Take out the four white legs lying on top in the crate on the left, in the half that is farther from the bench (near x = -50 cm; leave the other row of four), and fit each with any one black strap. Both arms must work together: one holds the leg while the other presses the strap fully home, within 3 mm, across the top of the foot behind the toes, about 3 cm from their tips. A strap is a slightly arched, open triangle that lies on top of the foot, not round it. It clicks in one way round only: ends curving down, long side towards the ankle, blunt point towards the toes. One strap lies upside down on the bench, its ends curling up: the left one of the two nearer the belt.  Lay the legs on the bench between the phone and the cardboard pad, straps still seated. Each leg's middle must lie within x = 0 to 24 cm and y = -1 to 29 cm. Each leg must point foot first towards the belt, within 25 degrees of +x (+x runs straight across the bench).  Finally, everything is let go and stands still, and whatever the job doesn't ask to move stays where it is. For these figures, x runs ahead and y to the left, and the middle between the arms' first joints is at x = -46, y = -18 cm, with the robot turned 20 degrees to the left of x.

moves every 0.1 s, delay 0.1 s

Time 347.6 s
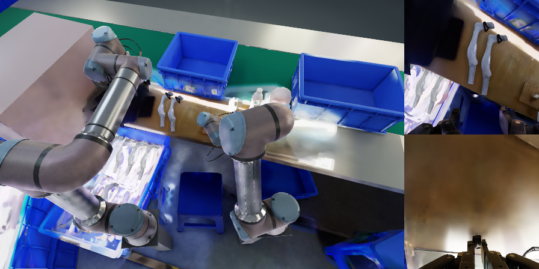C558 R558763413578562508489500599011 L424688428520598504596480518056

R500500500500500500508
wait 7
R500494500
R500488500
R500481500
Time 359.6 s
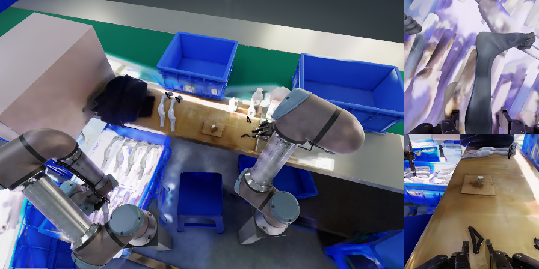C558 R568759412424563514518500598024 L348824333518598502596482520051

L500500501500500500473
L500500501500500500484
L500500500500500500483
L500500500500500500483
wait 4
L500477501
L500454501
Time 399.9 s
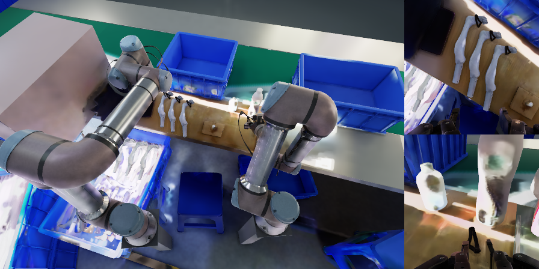C558 R569760435494563578600500508024 L443698429516599505595483527056

R500502504
R500502504
R500502504
R500503504
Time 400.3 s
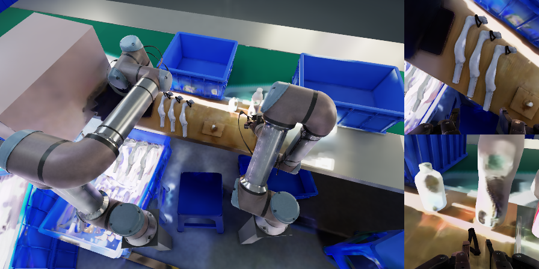C558 R569760436494563578600500508023 L443698429516599505595483527056

R500503504
R500503504
R499502504
R499502504
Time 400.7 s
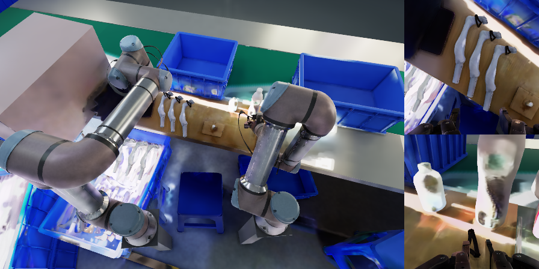C558 R570760437494563578600500508023 L443698429516599505595483527056

R499502504
R500502503
R500502502
R500502502
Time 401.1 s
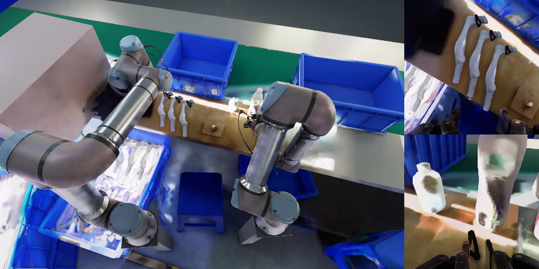C558 R569761438494563578600500508023 L443698429516599505595483527056

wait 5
R500501500
R500502500
R500502501
R500503501
R500503502
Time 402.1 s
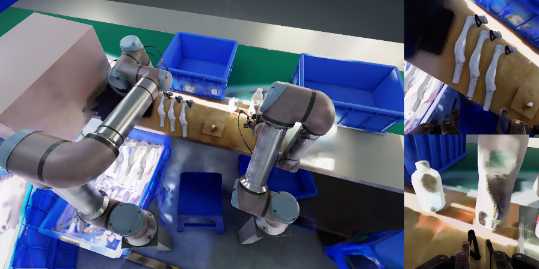C558 R569762438494563577600500508023 L443698429516599505595483527056

R500503502
R500503502
R500503502
R500503501
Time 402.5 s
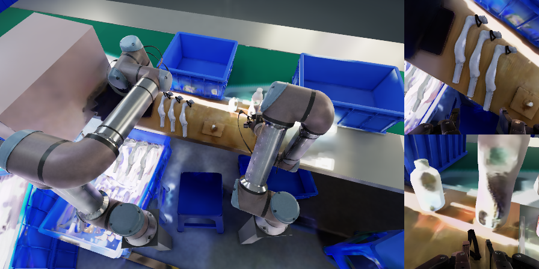C558 R569763439494563577600500508023 L443698429516599505595483527056

R500503501
R500503501
R500503501
R500503501
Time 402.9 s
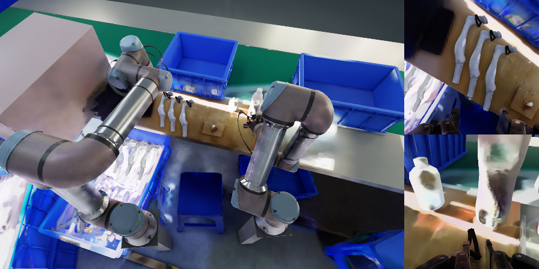C558 R569763439494563577600500508023 L443698429516599505595483527056

R500503500
R500503500
R500503500
R500502500
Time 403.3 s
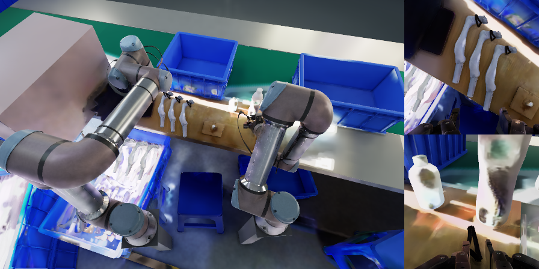C558 R569764439494563577600500508023 L443698429516599505595483527056

R500500500
hold
R500499500
R500498499
R500497499
R500496499
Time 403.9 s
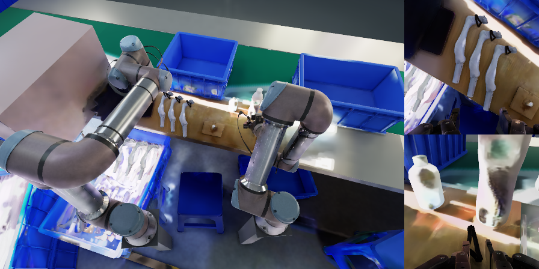C558 R569764439494563578600500508023 L443698429516599505595483527056

R500495499
R500495499
R500496500501500500485
R500498500501500500485
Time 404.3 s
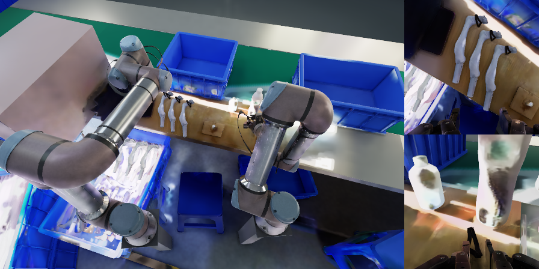C558 R569764439494563577600500508023 L443698429516599505595483527056

R500498500501500500485
hold
R500500499500500500491
hold
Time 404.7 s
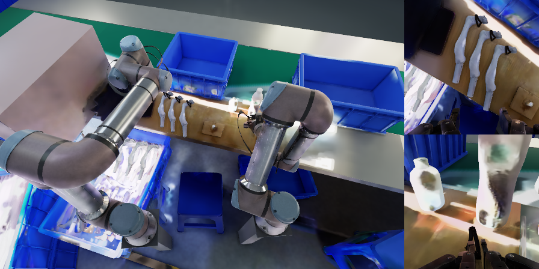C558 R569763439494562578600500508010 L443698429516599505595483527056

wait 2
R501498500
R501496500
R500496500
R500496500
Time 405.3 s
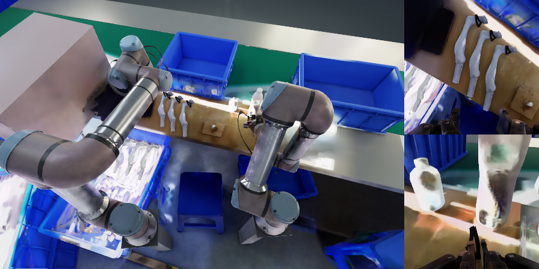C558 R569763439494562578600500508010 L443698429516599505595483527056

R500496500
R500496501
R500497501
R500498501
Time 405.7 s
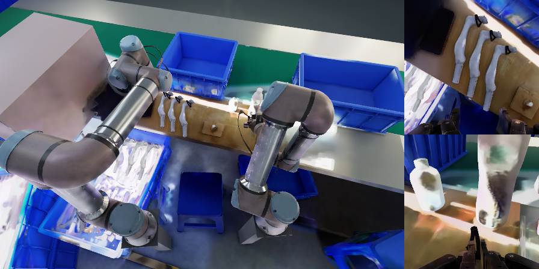C558 R569763439494563577600500508009 L443698429516599505595483527056

hold
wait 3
R498500495500502500500
R496500489500503500500
R494500484500505500500
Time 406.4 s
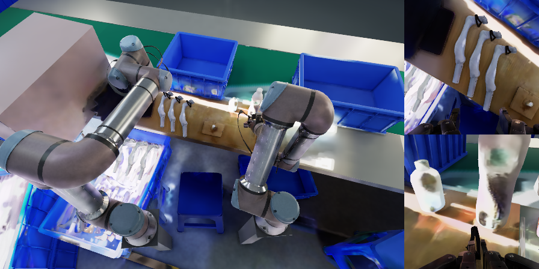C558 R569762439494563578600500508009 L443698429516599505595483527056

R493501482500505500500
R492501480500506500500
R491502478500506500500
R491502477499507500500
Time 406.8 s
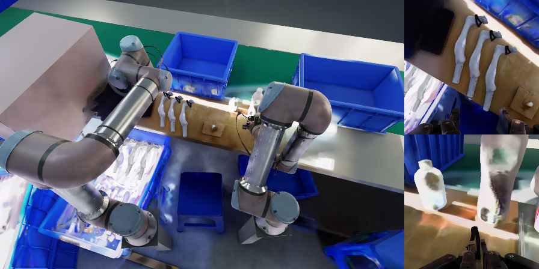C558 R568762435497562578600499504009 L443698429516599505595483527056

R491502478499506501500
R491502478499506501500
R491503478499506501500
R491503477499507500500
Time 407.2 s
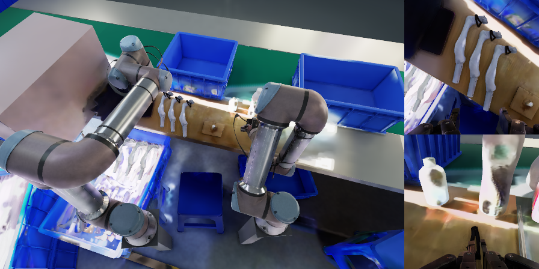C558 R566762431501562578600499499009 L443698429516599505595483527056

R492503478500506500500
R492502478500507500500
R491502478500507500500
R491502477499508500500
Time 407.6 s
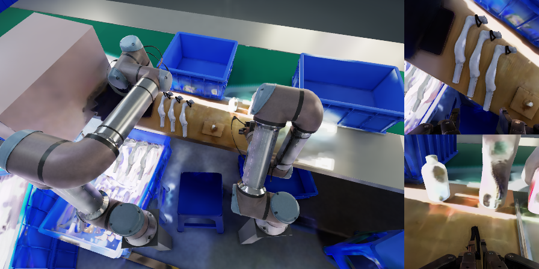C558 R563762426506562578600499493009 L443698429516599505595483527056

R493502481499506501500
R495502486499507501500
R497502491499509501500
R498504495500507500500
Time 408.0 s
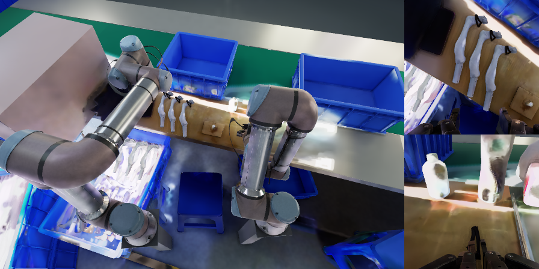C558 R561762421510562577599499488009 L443698429516599505595483527056

R499506497500506500500
R499505499500503500500
R500505499
R500504499
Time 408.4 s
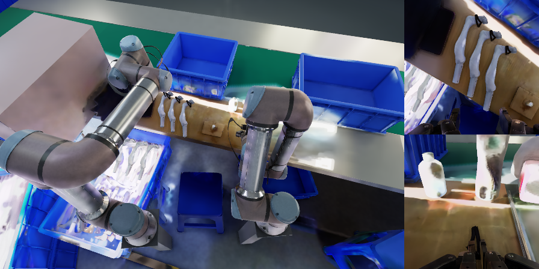C558 R561762421514562577599499483009 L443698429516599505595483527056

R500503499
R500502499499500500540
R500502499499500500540
R500502499499500500540
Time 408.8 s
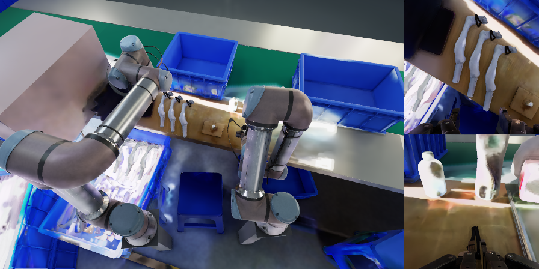C558 R561763420514562577598499483009 L443698429516599505595483527056

R500501499500500500540
R500501500500500500540
R500500500500500500532
R500500500500500500516
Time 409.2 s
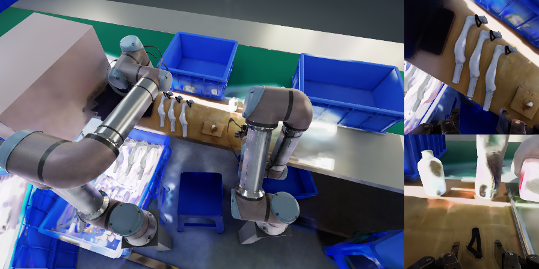C558 R561763420514563577598499483048 L443698429516599505595483527056

R500500500500500500516
R500500500500500500513
R500500500500500500505
hold
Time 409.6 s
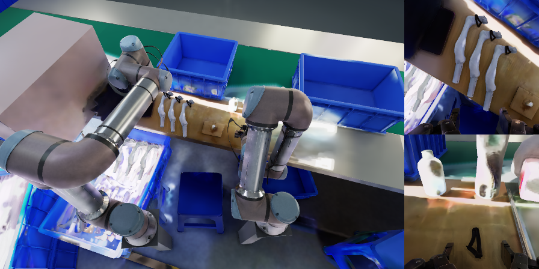C558 R561763420514563577598499483064 L443698429516599505595483527056

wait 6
R500494500
R500488500
R500481500
R500475500
R500478501497494497500
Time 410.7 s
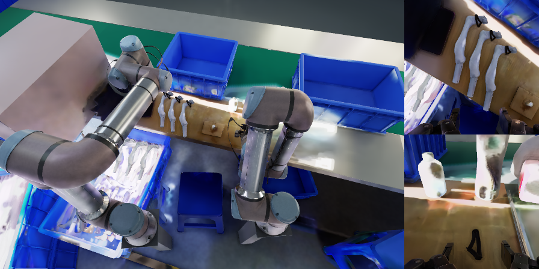C558 R561761420514563576598499483065 L443698429516599505595483527056

R499483501493488494500
R499488502490482492500
R499491502488478490500
R499493501487476489500
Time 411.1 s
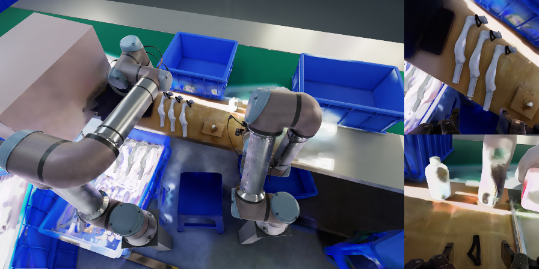C558 R561757420511565575599496488065 L443698429516599505595483527056

R499493501486475489500
R499493502486474488500
R499493502486474488500
R499493502486474488500
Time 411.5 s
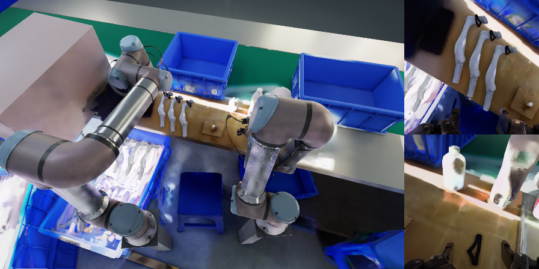C558 R560756421502575567598486512065 L443698429516599505595483527056

R499493502486474488500
R499493502486474488500
R499493502486474488500
R499493502486474489500
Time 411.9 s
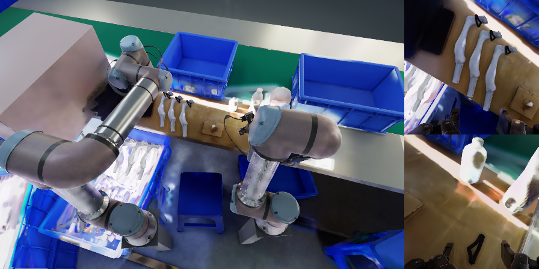C558 R560755421496582557591480535065 L443698429516599505595483527056

R500493502486474489500
R500496502486474489500
R500499502486474488500
R500502502486474488500
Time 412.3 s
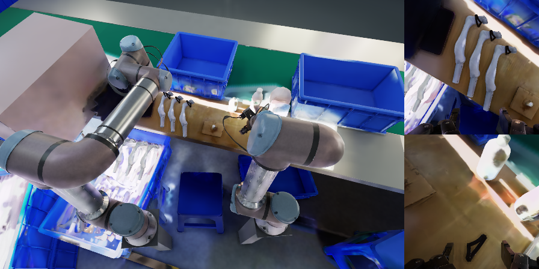C558 R560754421493589545580478556065 L443698429516599505595483527056

R500504502486474488500
R500505502486474488500
R500505502486475488500
R500505501489480491500
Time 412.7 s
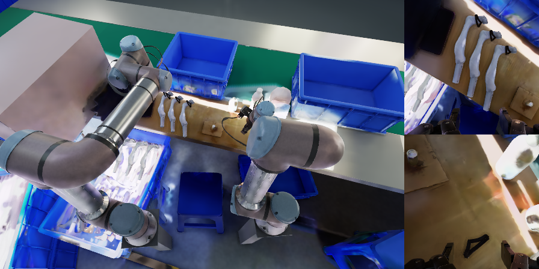C558 R560755422494595532563479575065 L443698429516599505595483527056

R500505501490481491500
R500505501490482492500
R500504501491484493500
R500504501491484493500
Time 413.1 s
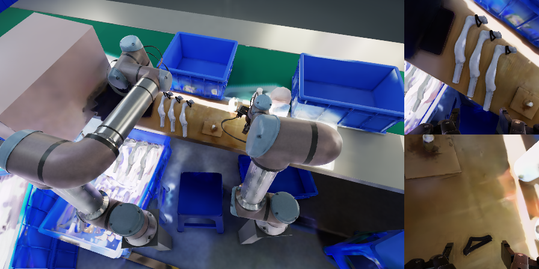C558 R560756422496597522548482586065 L443698429516599505595483527056

R500504501492485493500
R500504501492485493500
R500504501493487494500
R500504501493487494500
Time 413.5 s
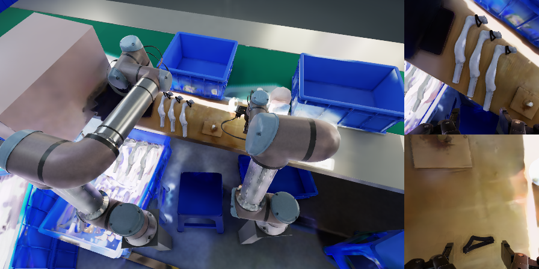C558 R560757422499599515538486592065 L443698429516599505595483527056

R500503501493487494500
R500503501493487494500
R500503501493487494500
R500503501493487494500
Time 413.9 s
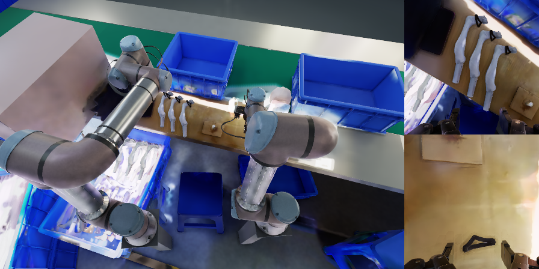C558 R560758422503600509525491596065 L443698429516599505595483527056

R500504501492487494500
R500504502492487494500
R500504502492487494500
R500503501494490495500
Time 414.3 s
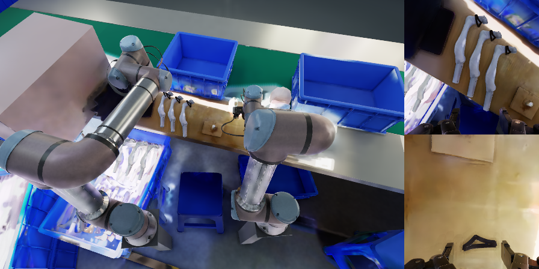C558 R560759422507600504516495599065 L443698429516599505595483527056

R500502501496493497500
R500501501498496498500
hold
hold
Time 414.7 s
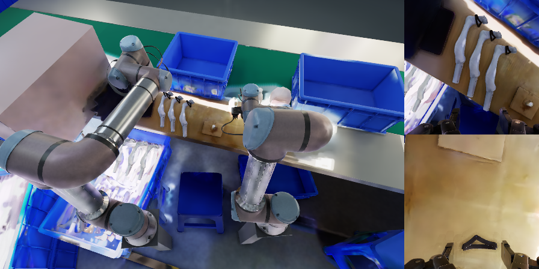C558 R560760423510599499508500600065 L443698429516599505595483527056

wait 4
L496504502
L482513506
L460528511500500501500
L432548515
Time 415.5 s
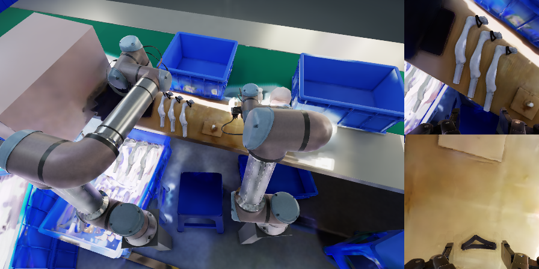C558 R560760423511599499507500600065 L442699429516599505595483527056

L402567515500500502500
L415558511
L393572505499500502500
L371585494
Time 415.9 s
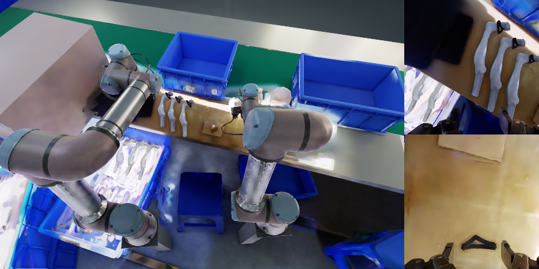C558 R560760423511599499507500600065 L423711434515599506595484527056

L392571492
L369587476499500502500
L402565478
L378582459
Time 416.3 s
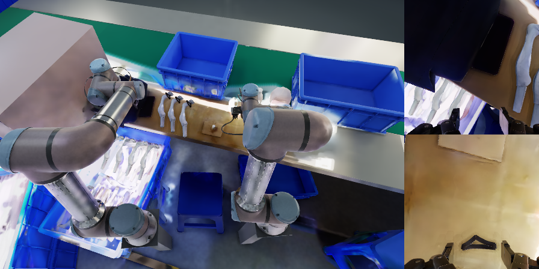C558 R560760423511599499507500600065 L395730433513599505595486527056

L407563465
L383582442
L410564451
L390582424
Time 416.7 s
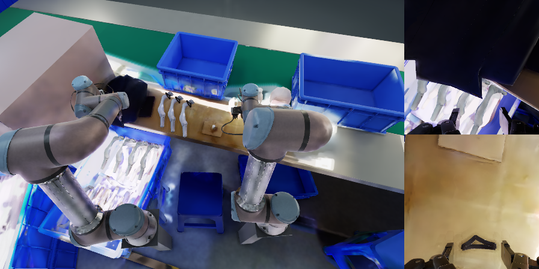C558 R560760423510599499507500600065 L369747425512599505595487527056

L417563438
L401580409499500499500
L426561427
L415576398
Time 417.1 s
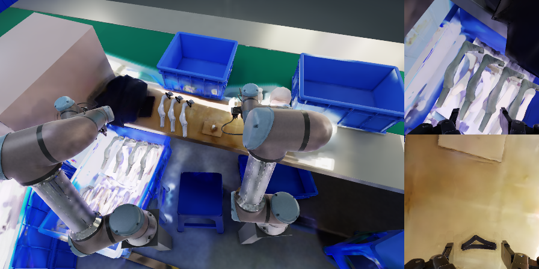C558 R560760423510599499507500600065 L345764410512599504595487527056

L438558420
L432571392
L452554416
L450565391500500499500
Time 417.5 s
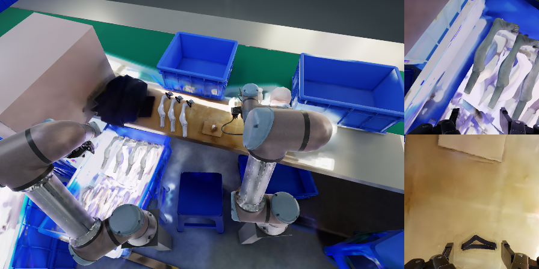C558 R560760423510599499507500600065 L329778392513599504595486527056

L463550414
L465558393
L471561381501500498500
L480549403
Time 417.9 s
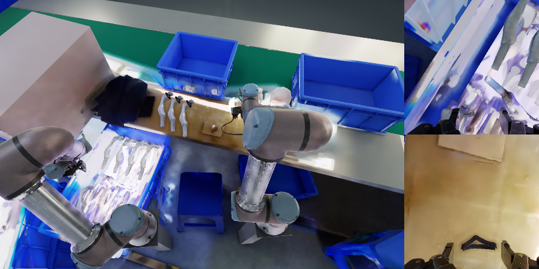C558 R560760423510599499507500600065 L316793366514599504595486527056

L486550398
L494545405
L498541413501500498500
L501532430
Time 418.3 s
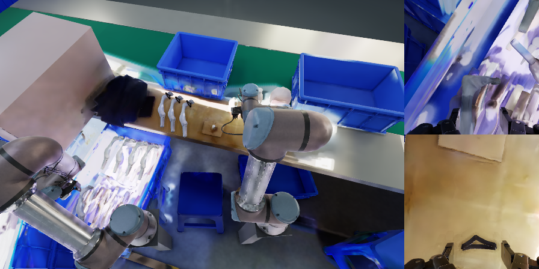C558 R560760423510599499507500600065 L310805342515599505595484527056

L502522452
L502513472
L502507485
L502504493
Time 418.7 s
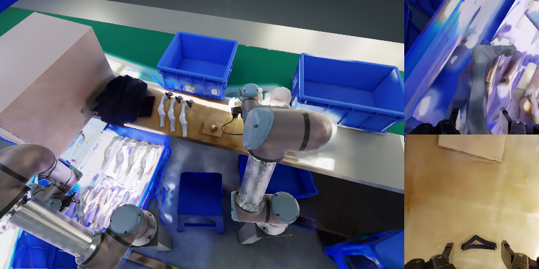C558 R560760423510599499507500600065 L310811328516599505595483527056

L501502497
hold
hold
L500499503
